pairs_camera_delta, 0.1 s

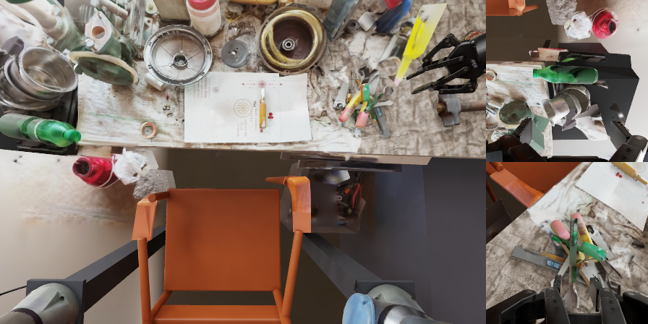R 439 -202 522, -42 15 89, -56 -82 -13, 35. L -600 18 213, -1 -38 92, -100 -2 -2, 87. Camera 625, 0 -8 -100

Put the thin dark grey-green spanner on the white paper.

R: position x=-7 y=+2 z=+14 rotation rx=-0.6 ry=+0.7 rz=-0.1 grip=+1
